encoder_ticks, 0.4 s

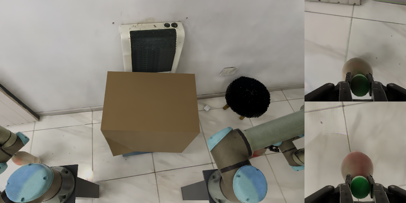R joints 11 -16 94 -169 -91 18, 300 -884 333, 0 0 -100, 100 0 0, 32. L joints 138 -14 110 -195 -96 218, 203 833 331, 17 5 -98, 29 -96 0, 31. Camera -50 14 1567, 48 -6 -88, 1 -100 7
2171,1865,3120,130,1016,2251,32,3622,1886,3305,-168,956,4529,31

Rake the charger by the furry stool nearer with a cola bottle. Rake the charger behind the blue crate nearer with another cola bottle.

2171,1840,3136,138,1016,2251,0,3622,1858,3324,-160,956,4529,0
